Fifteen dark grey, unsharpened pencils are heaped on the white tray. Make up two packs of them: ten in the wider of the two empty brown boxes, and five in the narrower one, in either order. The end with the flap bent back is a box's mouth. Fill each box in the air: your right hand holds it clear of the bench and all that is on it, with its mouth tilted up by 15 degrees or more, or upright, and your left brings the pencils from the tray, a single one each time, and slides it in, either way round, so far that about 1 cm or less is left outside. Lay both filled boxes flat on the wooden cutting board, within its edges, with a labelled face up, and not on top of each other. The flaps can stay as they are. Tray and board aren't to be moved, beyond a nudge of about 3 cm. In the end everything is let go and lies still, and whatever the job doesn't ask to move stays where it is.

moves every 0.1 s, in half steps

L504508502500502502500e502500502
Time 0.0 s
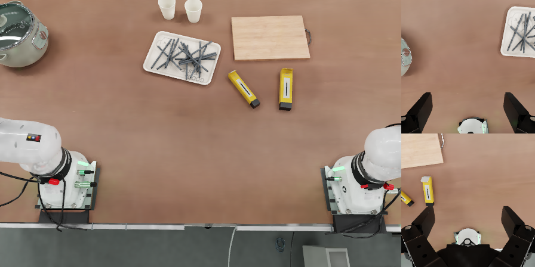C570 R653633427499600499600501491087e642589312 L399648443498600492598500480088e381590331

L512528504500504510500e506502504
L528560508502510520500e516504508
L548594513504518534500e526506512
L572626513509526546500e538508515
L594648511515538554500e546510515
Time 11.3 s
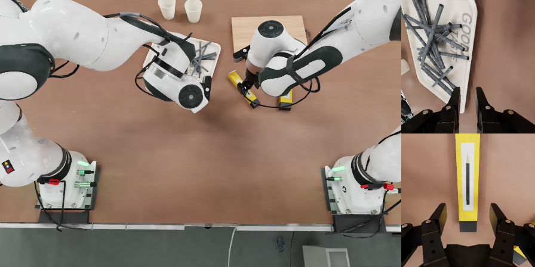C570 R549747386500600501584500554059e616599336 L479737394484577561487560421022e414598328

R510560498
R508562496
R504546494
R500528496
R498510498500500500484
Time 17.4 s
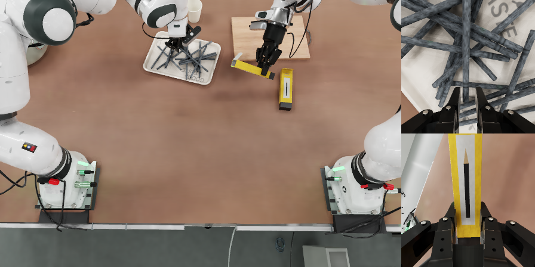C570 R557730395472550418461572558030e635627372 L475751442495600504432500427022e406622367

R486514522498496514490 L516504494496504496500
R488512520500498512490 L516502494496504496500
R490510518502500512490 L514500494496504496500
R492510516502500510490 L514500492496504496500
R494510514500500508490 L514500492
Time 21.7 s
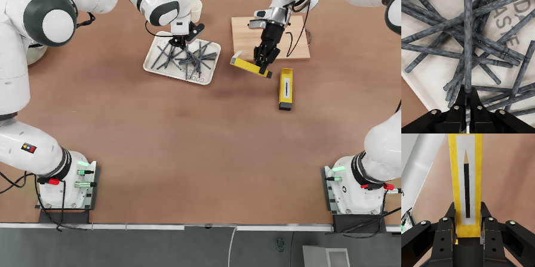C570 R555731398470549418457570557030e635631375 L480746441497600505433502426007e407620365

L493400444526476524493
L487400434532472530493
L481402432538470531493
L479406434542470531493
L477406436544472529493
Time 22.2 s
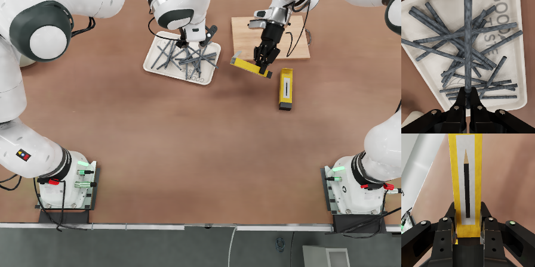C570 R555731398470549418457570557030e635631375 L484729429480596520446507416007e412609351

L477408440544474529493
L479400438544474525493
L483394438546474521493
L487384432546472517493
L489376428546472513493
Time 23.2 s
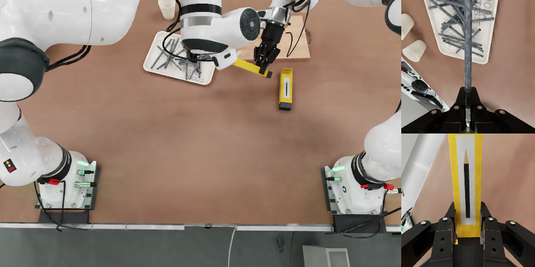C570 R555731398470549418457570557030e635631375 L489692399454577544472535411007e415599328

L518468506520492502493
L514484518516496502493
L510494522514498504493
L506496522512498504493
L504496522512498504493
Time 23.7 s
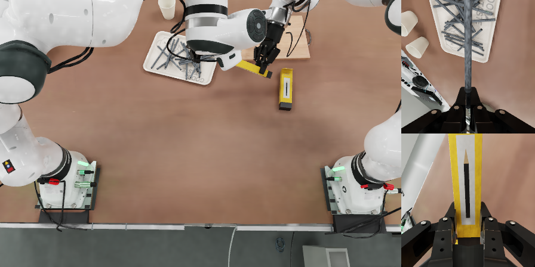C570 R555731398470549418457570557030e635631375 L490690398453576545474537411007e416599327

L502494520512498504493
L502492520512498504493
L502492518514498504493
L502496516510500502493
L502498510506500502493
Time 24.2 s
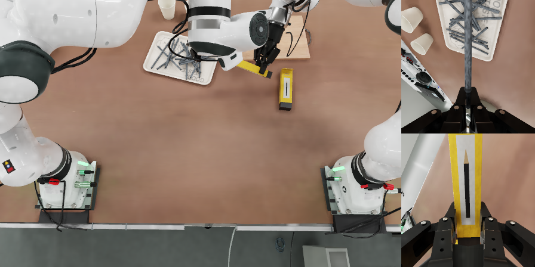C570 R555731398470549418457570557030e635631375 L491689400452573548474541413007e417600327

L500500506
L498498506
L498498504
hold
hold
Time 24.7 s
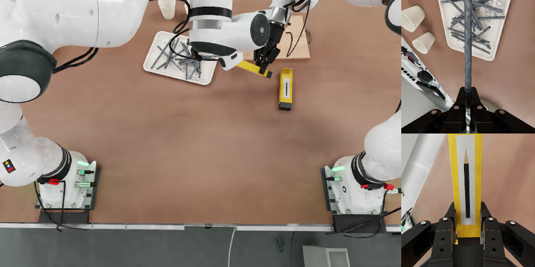C570 R555731398470549418457570557030e635631375 L491689401452572549474542413007e418600328

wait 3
L502504498
L504506498
L510512498
L518518498
L526520500
L532522502
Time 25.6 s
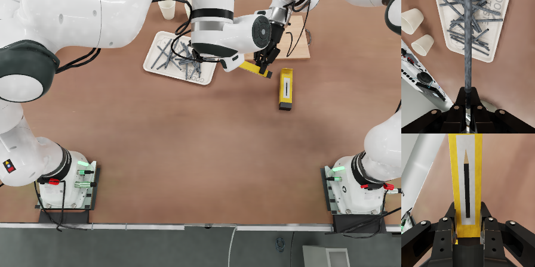C570 R555731398470549418457570557030e635631375 L493691400452573549474541413007e419602329

L538524503
L540524503
L548526501
L554528501
L568536501
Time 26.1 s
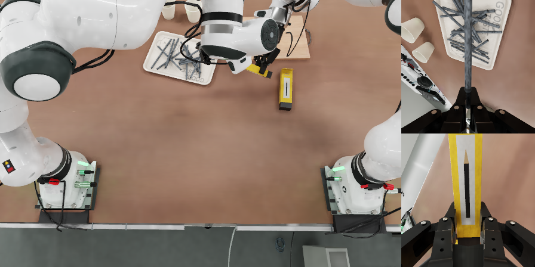C570 R555731398470549418457570557030e635631375 L499696401452573548474541412007e425607332

L580542503
L590550503
L594554503
L574542503
L570540503
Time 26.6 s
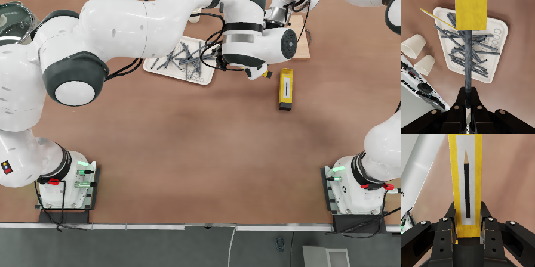C570 R555731398470549418457570557030e635631375 L513705401452574548474540412007e436619335

L570536503
L566530501
L562528499
L548522497504502502515
L538514497504502502515
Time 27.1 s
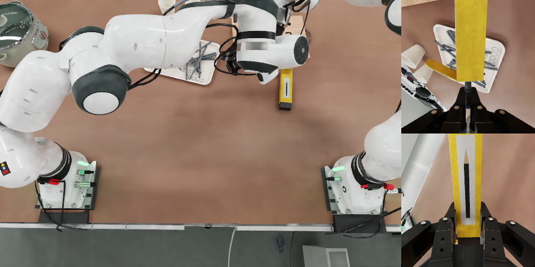C570 R555731398470549418457570557030e635631375 L521712401452574547476541412013e443631335

L524504498504504504515
L516496498504504504500
L504486496504504504500
L496478494504506504500
L478464492504504502500
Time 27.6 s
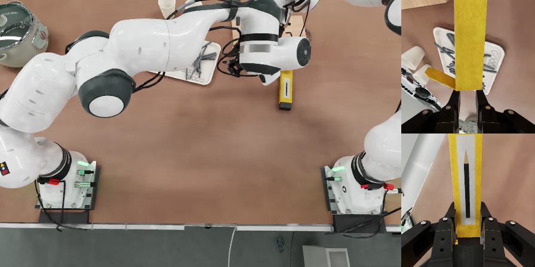C570 R555731398470549418457570557030e635632375 L523712401451574547477541412022e445632335

L462450491
L438442491504500498500
L420440491502494494500
L412456495502486486500
L410474493500480478500
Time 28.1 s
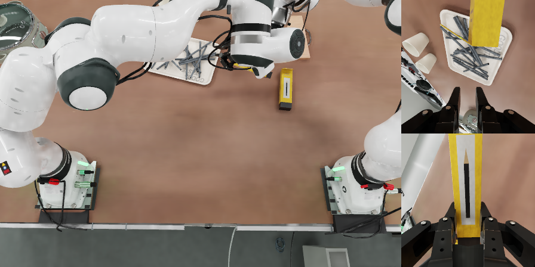C570 R555731398470549418457570557030e635632375 L514703403451573548481545413022e438622335

L414504493498470470500
L420524493496464466500
L426536497496460464500
L432542499495458462500
L434542499496456464500
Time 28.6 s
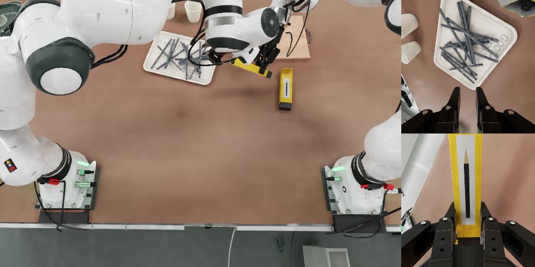C570 R555731398470549418457570557030e635632375 L503707407457582538510546412022e427612338

L436540499496454464500
L436536501494454464500
L436534501494452464500
L436534503492452466500
L434532503492450466500
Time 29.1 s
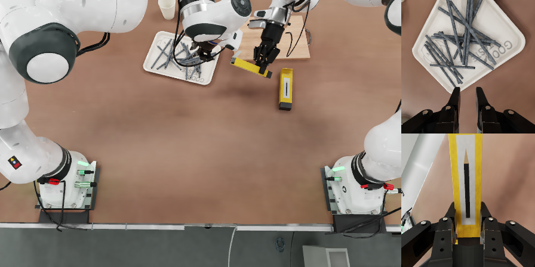C570 R555731398470549418457570557030e635632375 L492716411464590524543539419022e420607341

L436534503490450468500
L436534505490450468500
L436534505488448470500
L438532507488448470500
L438532509486446472500
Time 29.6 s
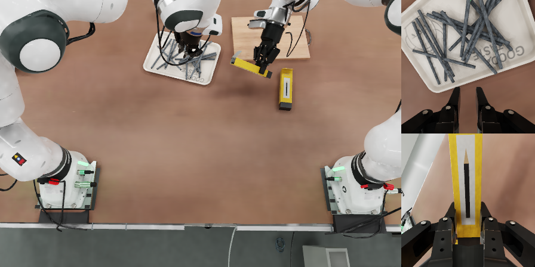C570 R555731398470549418457570557030e635632375 L481724415474596508571525434022e413605344

L440532511486446472500
L440532511486446476500
L440532513486444476500
L444532513486444478500
L446534515486446480500
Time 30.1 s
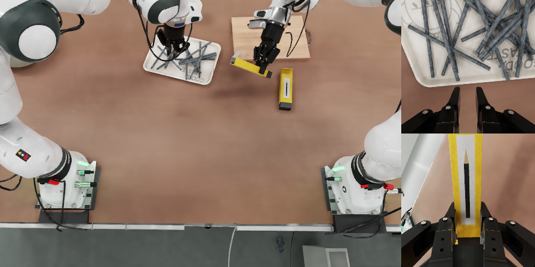C570 R555731398470549418457570557030e635632375 L469731419485599492591510459022e408605349

L454538515488452482500
L464542512490456484500
L476546506492464488500
L484548502494470490500
L494546498496478492500
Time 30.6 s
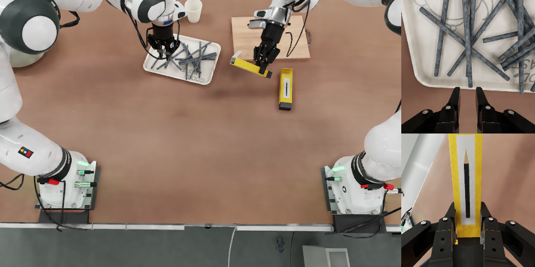C570 R555731398470549418457570557030e635632375 L462739421493598483597504478022e405607353

L500546496498484492500
L502542494500488492500
L502538496502490494500
L502528496502490494500
L502522498502490494500
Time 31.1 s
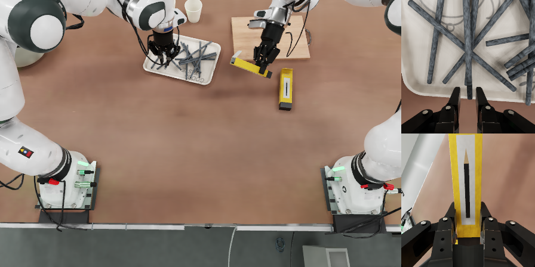C570 R555731398470549418457570557030e635632375 L462747420494598482598502480022e406610356

L500520498502490494500
L500518498502490494500
L500514498502492494500
L500514498502492496500
L500516498502492496500
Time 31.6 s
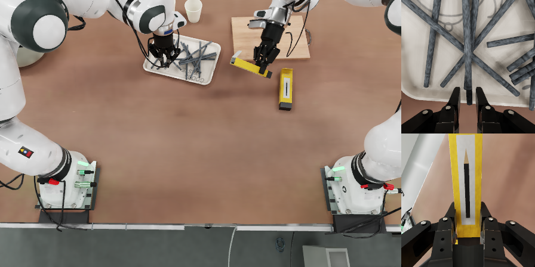C570 R555731398470549418457570557030e635632375 L462749420494598482598502480022e407611357

L500514498502492496500
L500512500502492496500
L502508500502492496500
L502504502502492496500
L502502502502492496500
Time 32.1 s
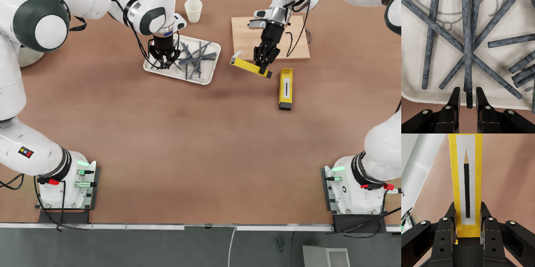C570 R555731398470549418457570557030e635632375 L462751419494598482598502480022e407612357

L502502502502492496500
L502502502502492496500
L500502502502492496500
L498502500502494498500
hold
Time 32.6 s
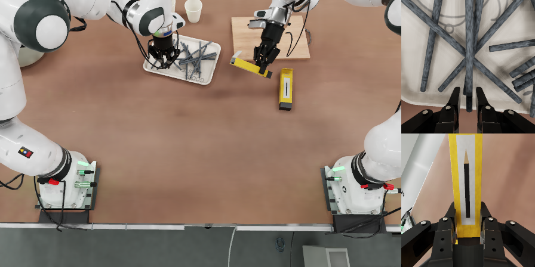C570 R555731398470549418457570557030e635632375 L462752420497598482599500484022e407612357

L500496496
L500494496
L500494498
L498494498
L498494498
L498494498
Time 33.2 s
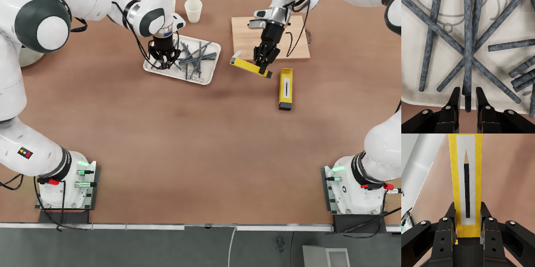C570 R555731398470549418457570557030e635632375 L462752420497598483599500484022e408611357

L498494498
L498496498
hold
hold
hold
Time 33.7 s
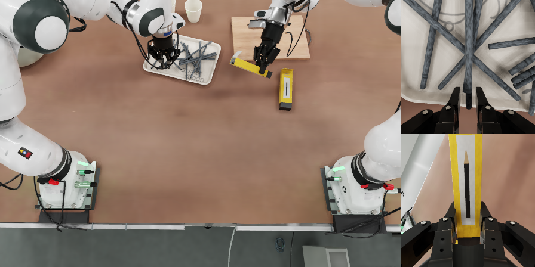C570 R555731398470549418457570557030e635632375 L462751419497598483599500484022e407611356

hold
hold
L500500502500500500478
L500500502500500500478
L500500502500500500480
L500500500500500500493
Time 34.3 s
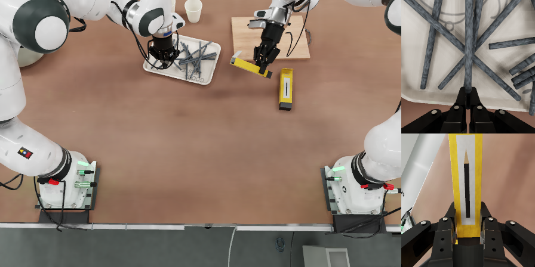C570 R555731398470549418457570557030e635632375 L462751420497598483599501484007e407610356

L500500500500500500493
L500500500500500500493
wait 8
L500494500
L500488500
L500466500
L500444500500502500493
L504422494502508504493
L506408488504514506493
L514410482510526510493
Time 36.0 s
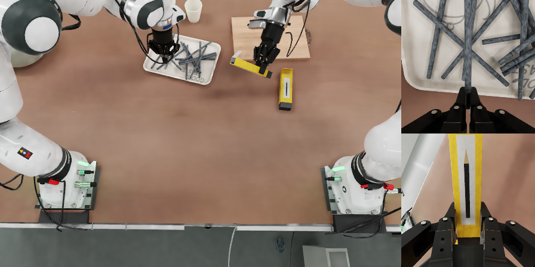C570 R555731398470549418457570557030e635632375 L463740420496599485598501482007e406606352

L516420478516536516493
L516434476520546520493
L518444476522548524493
L516450478522548526493
L516450480524548528493
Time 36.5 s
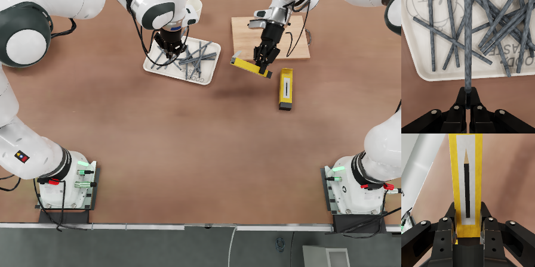C570 R555731398470549418457570557030e635632375 L469728416484599499590514458007e407601343

L514450484522546528493
L516448484522546530493
L516446488522544532493
L516446490522544534493
L520444492520544534493
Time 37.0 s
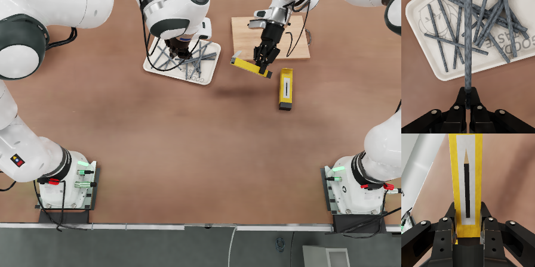C570 R555731398470549418457570557030e635632375 L473720410470594518571534438007e409598336

L524442494518544534493
L526440496512548532493
L528440498508550532493
L530438500502552532493
L530436502500552534493
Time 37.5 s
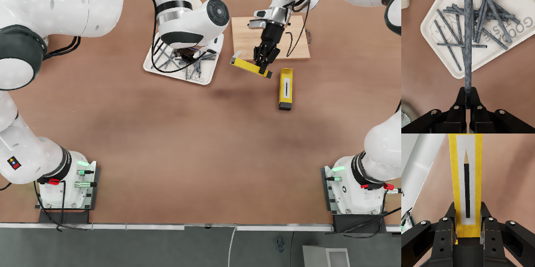C570 R555731398470549418457570557030e635632375 L478711406462587531544547424007e411598331

L532434502498552534493
L534434500496552534493
L536434500494552536493
L536434500494552536493
L538434499494550536493
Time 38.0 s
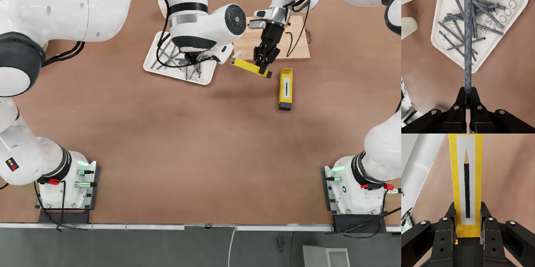C570 R555731398470549418457570557030e635632375 L484700402457581539510548413007e412597329

L540438499494550536493
L538442501494546536493
L536448504496540534493
L530462510498532528493
L528474514498524522493
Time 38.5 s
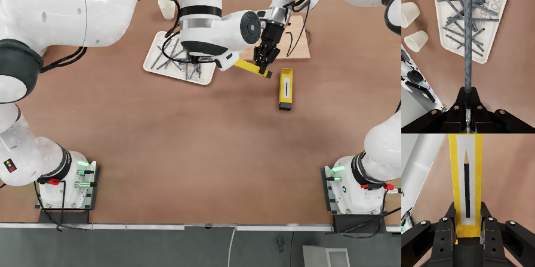C570 R555731398470549418457570557030e635632375 L488690398454576546482543411007e414597326

L522488520500516516493
L518494522502512512493
L516498524502508510493
L516498522504508510493
L516496522504506508493
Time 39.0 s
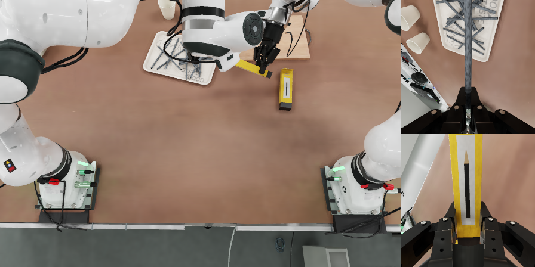C570 R555731398470549418457570557030e635632375 L489689398454575547478542412007e414598326

L516496522504506508493
L514498516502504506493
L510500512
L506500506
hold
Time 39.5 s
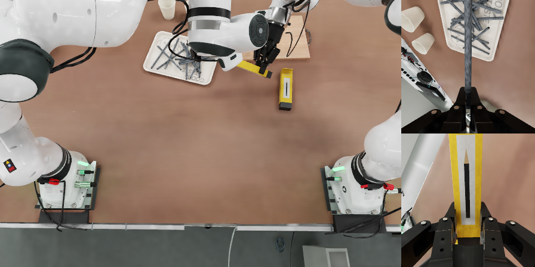C570 R555731398470549418457570557030e635632375 L491689400452573549474542413007e417600328

hold
L496496500
L496498500
L496498498
L496498498
L496498498
L496498500
L496498500
L496498500
L498502500
L502504500
L510510502
L518516504
L526520504
L534526504
L542530505
L548534505
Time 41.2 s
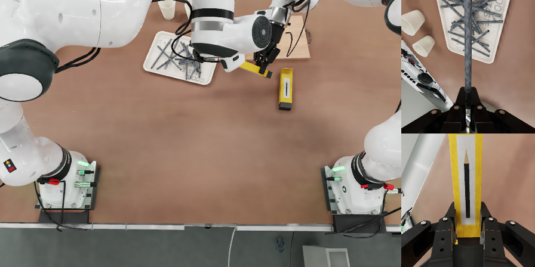C570 R555731398470549418457570557030e635632375 L493691400453573549474541413007e419602329

L558538505
L566542505
L578548505
L588554507
L596560507
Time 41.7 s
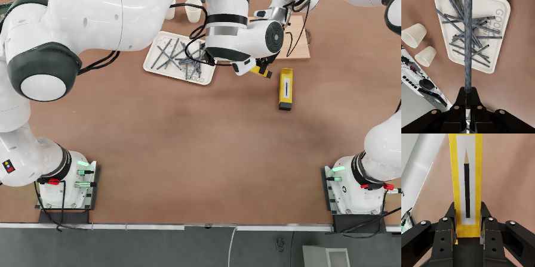C570 R555731398470549418457570557030e635632375 L504697401453574549472541413007e427609332

L600566507
L578554507
L574552505
L574550505
L570544503
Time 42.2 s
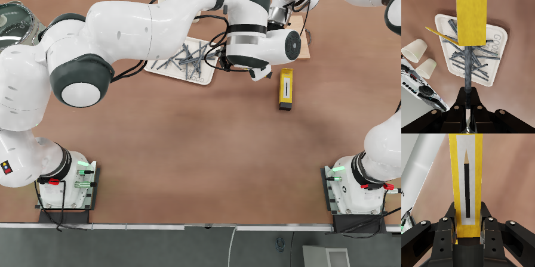C570 R555731398470549418457570557030e635632375 L516706401453574548473540412007e438621335

L564542501
L550536499504498500515
L538530499504500502515
L526518500504500502515
L516512500
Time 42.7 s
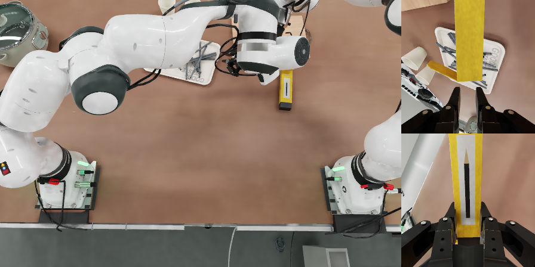C570 R555731398470549418457570557030e635632375 L522710401453574548474541412022e443630335

L504500500
L496492500
L476478498
L458464497
L432462503498504500500
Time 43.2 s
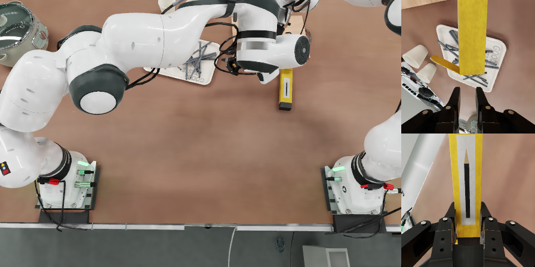C570 R555731398470549418457570557030e635632375 L521708401453573549474541413022e442627335

L410464509492506498500
L422478507492506496500
L416500511484508492500
L414518511478510490500
L420528509476508490500
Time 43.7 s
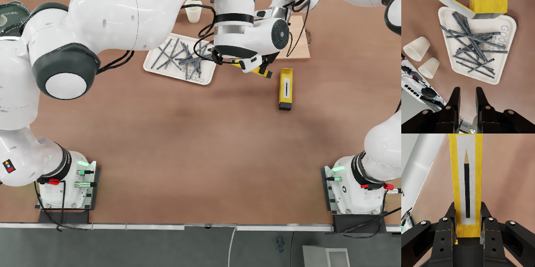C570 R555731398470549418457570557030e635632375 L508703407456576548470538412022e430614337

L420540515474510488500
L424546519472512486500
L426554521468512484500
L442544509474508488500
L444542513474510486500
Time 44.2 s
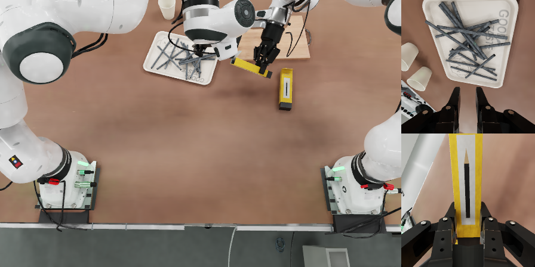C570 R555731398470549418457570557030e635632375 L494710416464584540464527411022e419606340

L448544515472512486500
L444550521470514484500
L454538513476508486500
L452538517476510484500
L452540517474514482500
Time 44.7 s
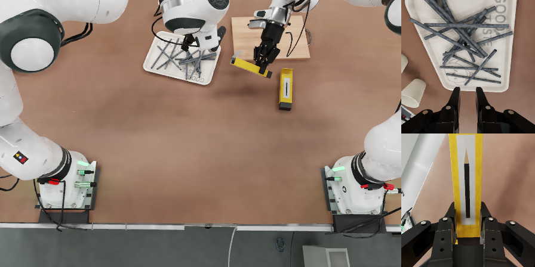C570 R555731398470549418457570557030e635632375 L485717423471591531457517411022e412604344

L448544523470516482500
L440546531470516480500
L438548535470518480500
L444546533472518478500
L448548533474520478500
